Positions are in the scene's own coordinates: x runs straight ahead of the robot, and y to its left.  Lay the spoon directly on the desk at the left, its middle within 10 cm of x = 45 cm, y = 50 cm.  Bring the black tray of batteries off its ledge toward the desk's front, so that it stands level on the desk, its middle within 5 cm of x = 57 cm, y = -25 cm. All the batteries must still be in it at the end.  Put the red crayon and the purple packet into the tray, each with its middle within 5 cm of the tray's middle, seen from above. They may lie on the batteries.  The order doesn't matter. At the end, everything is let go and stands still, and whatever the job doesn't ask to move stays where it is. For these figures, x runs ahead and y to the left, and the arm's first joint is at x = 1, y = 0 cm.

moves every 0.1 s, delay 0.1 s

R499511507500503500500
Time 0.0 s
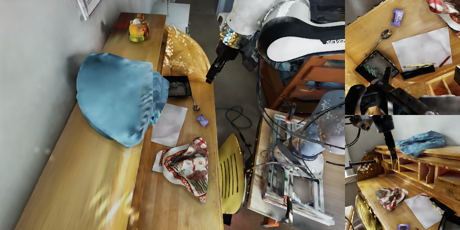C555 R540613378486598513443503418084e661543325

R499522514500507500500
R497543527500514501489
R496560538500519501489
R495572546501522501483
R494577549501523500492
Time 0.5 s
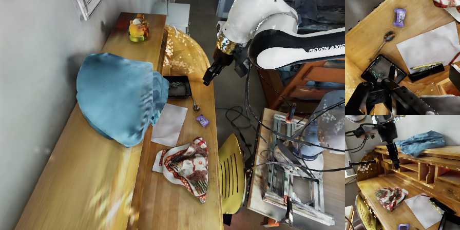C555 R540625385487598514433502426072e657542326

R494578550501524500485
R493578549500524500493
R492577549500524501486
R491577549500524501493
R490578549500524501486
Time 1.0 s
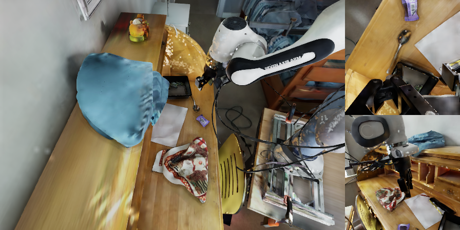C555 R539653402491598518414501449052e640541337

R490578549500524501493
R488577548500524501487
R487577547500523501493
R487573541501517500493
R487569535501510500500
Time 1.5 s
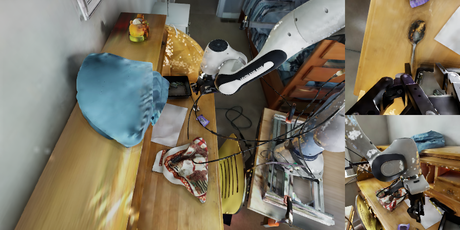C555 R539681417496598519403500477034e621547353

R487559528501505500500
R488550523
R489537518
R490527514
R491518511
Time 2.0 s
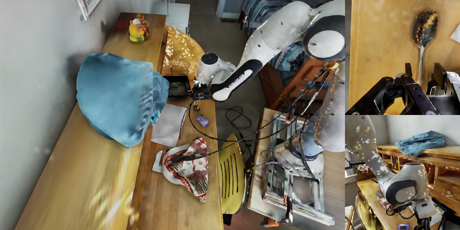C555 R537701424497598519402501483033e608557365

R492512509
R494508508
R495507508
R495505507
R495504507
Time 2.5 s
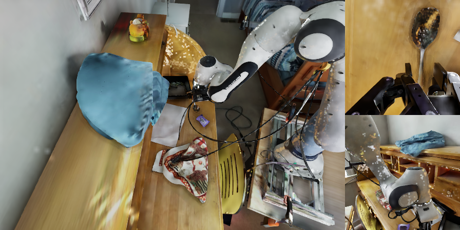C555 R536705425497598519402501483033e605559367

R495503506
R495503506
R496503506
R496503506
R496503505
R497503503
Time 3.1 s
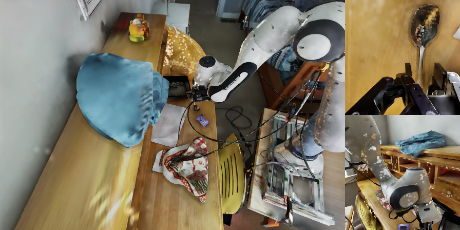C555 R536705426497598520401501483033e604560367

R498502502
hold
hold
hold
hold
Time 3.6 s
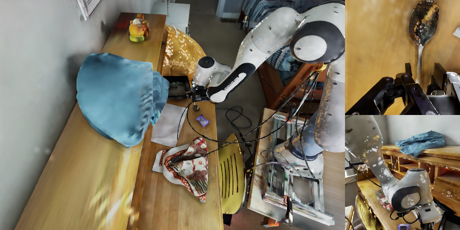C555 R535706427497598521401501483033e603561368

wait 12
R500506500
R499513501500498500500
R499517501
R499520502
R498519502
R497516503
R496512503
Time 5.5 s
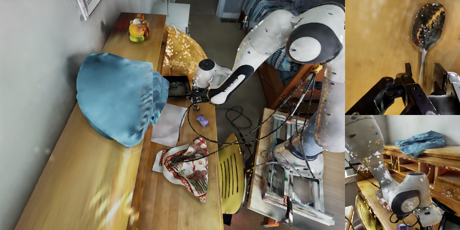C555 R535710427497598520402500482033e602563369

R495510504
R496509504
R496509504
R496509504
R496509503
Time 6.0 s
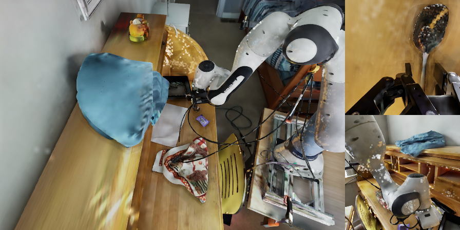C555 R535712427497598520402500481033e601564370

R496510503
R496510503
R496509503
R495507504
R495506504
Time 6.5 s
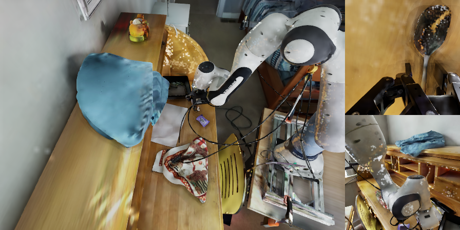C555 R535713427497598520402500481033e600565370

R496505504
R497505503
R498504502
R499502501
R500502500
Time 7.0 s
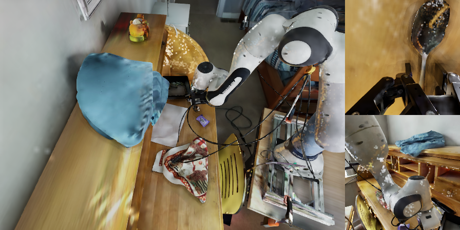C555 R534714428496598521402500481033e599566371

R501502499
R501500499
R501497499
R501497499499500500467
R501497499499500500467
R501497499499500500470
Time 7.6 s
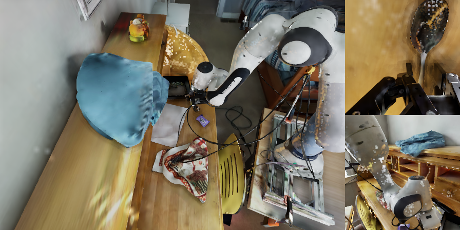C555 R534714428496598521402500481026e599566371

R502498498499500500479
R503498498499500500488
R503498498499500500492
R503498498499500499492
R503498498499500499492
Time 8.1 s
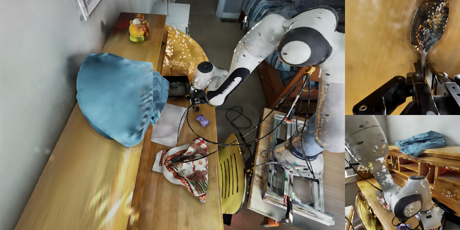C555 R534714428496598521402500481008e599566371

R503498498
R503498498
R503498498
R503498498
R502498498
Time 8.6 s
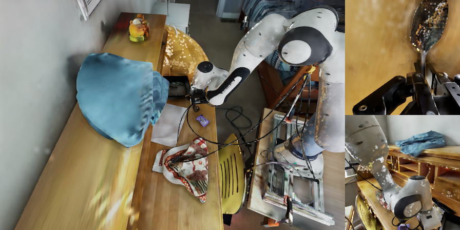C555 R534714428496598520402500482008e599566371

R501498498
R500498499
R500498499
R500498499
hold
R499498500
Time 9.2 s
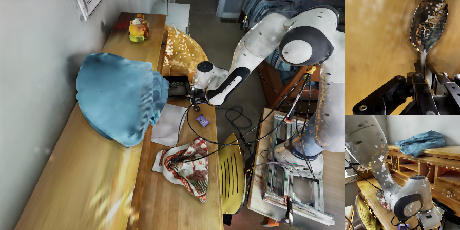C555 R535714428497598520402501481008e599566371

R499498501
R498499501
hold
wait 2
R506488500
R512477499
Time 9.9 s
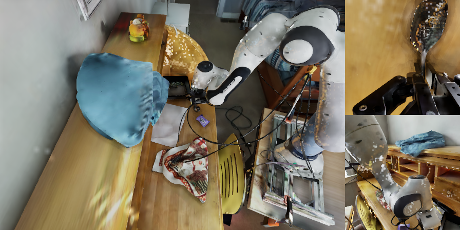C555 R535713428497598520402501481008e601564370

R524455495
R534438491
R526436469499493501492
R515441447499487501492
R498460427498481501492
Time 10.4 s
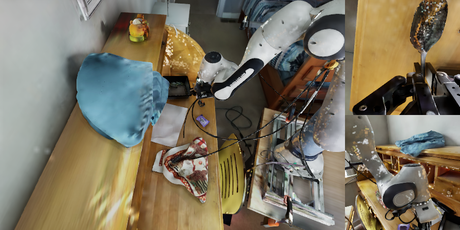C555 R540698425495598520402499478008e610555364

R487476417498479501492
R480487415498478501492
R476492417498478501492
R473494420499478502492
R472494422499478503492
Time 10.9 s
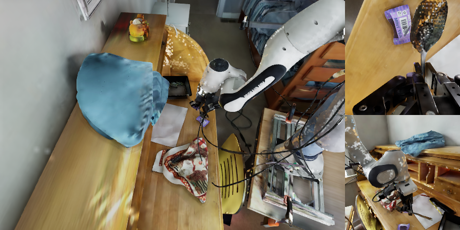C555 R534689393489598515412498452008e618547351

R472495422499478503492
R471495422498477504492
R472496421498477504492
R472497421498478504492
R473499421498478504492
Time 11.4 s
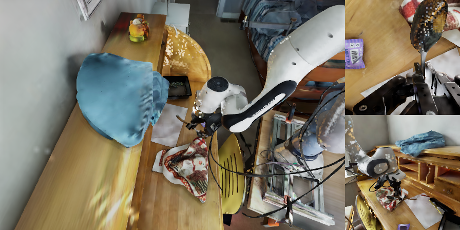C555 R524688361485598508431495428008e618546344

R473500420498478505492
R472501420498478505492
R470503419497478504492
R468505417497477504492
R464507417496477504492
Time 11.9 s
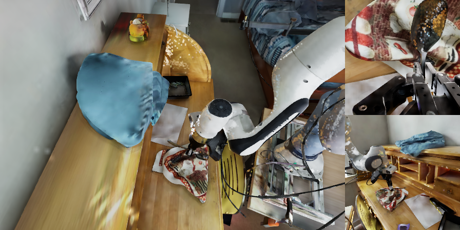C555 R519686330480598501455492411008e616546338

R463508416496477503492
R462509416496477503492
R460514416496479503492
R459519416497481502492
R458529419497488501492
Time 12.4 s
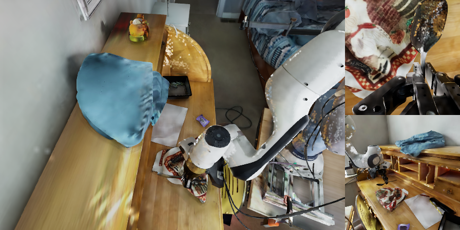C555 R511686298478597492483488402008e607550335

R456538422498494500492
R458546433
R461551443
R468553462
R474553478501503500492
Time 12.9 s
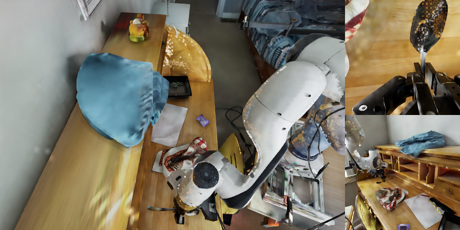C555 R502696271479597488493486401008e591561328

R478545489501503501492
R481536494500503502492
R483526494499502503492
R485519495499502503492
R487515495499502503492
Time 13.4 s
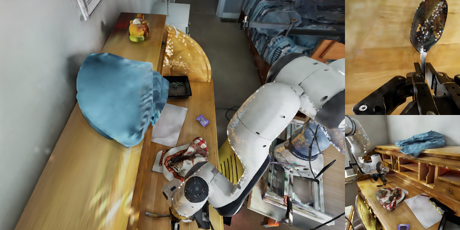C555 R499709268481597489492487401008e583570324

R488513495499502503492
R489511495499502503492
R489510495499502502492
R489509495499502502519
R489509495499502502519
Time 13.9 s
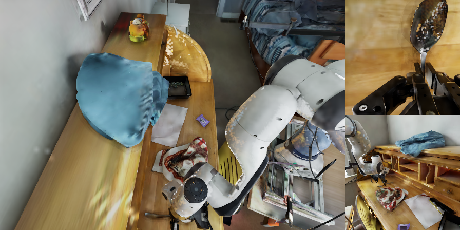C555 R499710268480597489492487401008e582572323

R490509495499502502519
R492509496499502502510
R495508497
R497505498
R498501499
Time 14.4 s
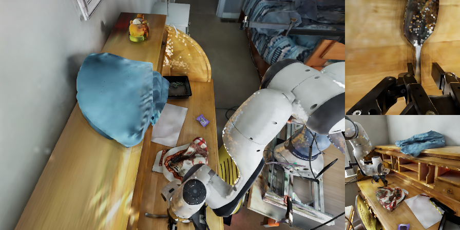C555 R496712266478597489491486401027e581574322

R499498500
R500497501
R501497501
R502498502
R502498502
R502498502
R502498502
R502498501
R502498501
R502498501
R502498501
R502498501
R503499501
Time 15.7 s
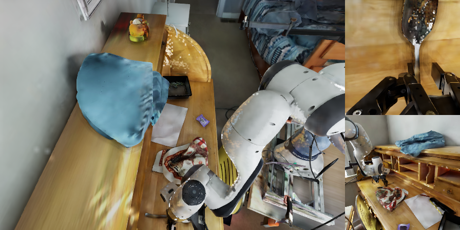C555 R496712266478597488490486401027e580574322

R503499501
R502500501
hold
hold
hold
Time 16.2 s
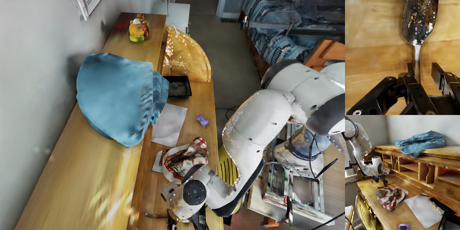C555 R496712266478597488491486401027e581573322

hold
R501486502
R503473504
R510454519
R519441535
R528442557
R535449572502498498500
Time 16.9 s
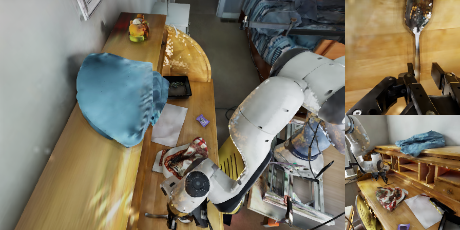C555 R496701271476596487489485402027e587566327

R539463583503497498500
R541474586505496498500
R539484586505494499500
R535489584505494500500
R531492583505493501500
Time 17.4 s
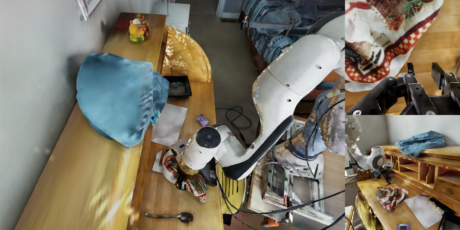C555 R506689303477597492491489401027e603552338

R528493582505493503500
R525493581505493503500
R523494581505493503500
R519494582505493503500
R514494583506493503500
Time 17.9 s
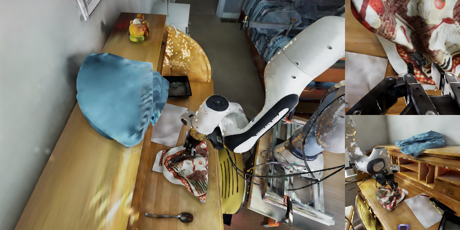C555 R516688338476597497497496400027e614547343

R508495583506493504500
R503496583505493504500
R498498585505493504508
R493499587505493503508
R486502587504493503509
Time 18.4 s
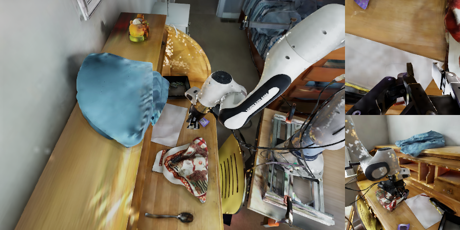C555 R521686371474596504503505400032e618547349

R481506587504492503500
R480512584503492503505
R480516582503493503500
R480518578502493502500
R480519575502493503500
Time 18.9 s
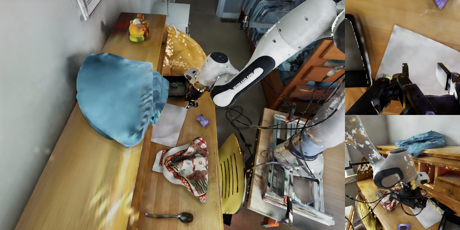C555 R520686403471595510508513401041e617551361

R481518566502493502500
R483518558502494502500
R484516544501495502500
R485513533500495501500
R486510523500496501500
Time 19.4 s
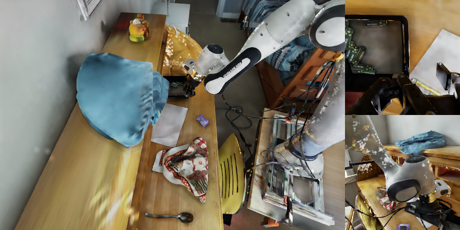C555 R518690425468594512512517402041e614557373

R488508518500496501500
R489507514500497500500
R491507512500497500500
R492507510
R492506508
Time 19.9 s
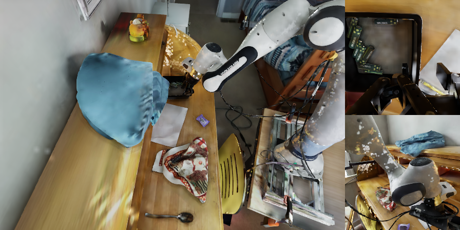C555 R516691429467594513513518402041e613560376

R492506507
R492506506
R493505505
R495504504
R497502502
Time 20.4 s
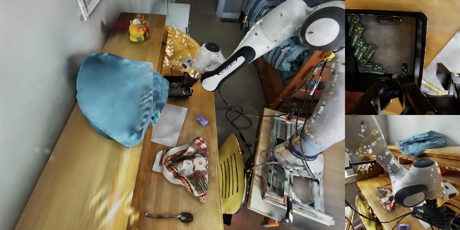C555 R515692430467594512514518403041e613561377

hold
hold
R501498498
R501498498
R501498498
R501499498
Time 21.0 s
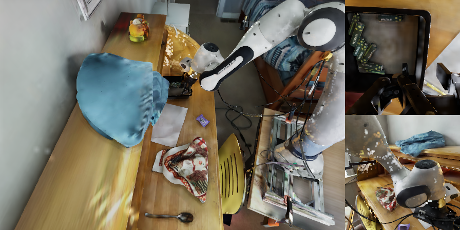C555 R514693431467594512515517403041e612562379

R502499499
R502499499
R502499499
R502499499
R502499499
R502499499
R502499499
R502499499
R501499499
R501499499
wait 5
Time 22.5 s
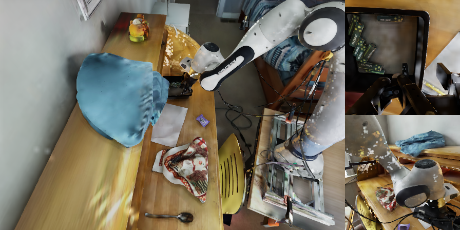C555 R514692431467594512515517403041e612562378

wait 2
R497509499
R494518499
R491525500500500500495
R487531501500500501495
R484530504500501502495
R482528508
R483522510500502503500
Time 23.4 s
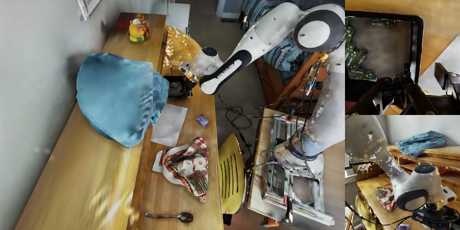C555 R515699428469595510517516403035e610564380

R484518510501502503500
R485514509501502503500
R486513508
R487510507
R488509507
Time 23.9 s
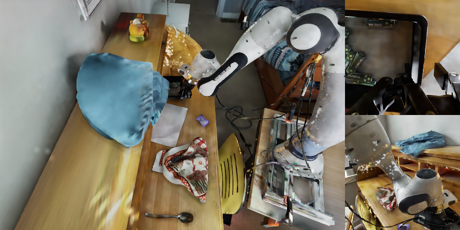C555 R513702429469594510517516403034e608568382

R489508507
R489508507
R490508507501501502466
R491508506501501502466
R493506504500501501469
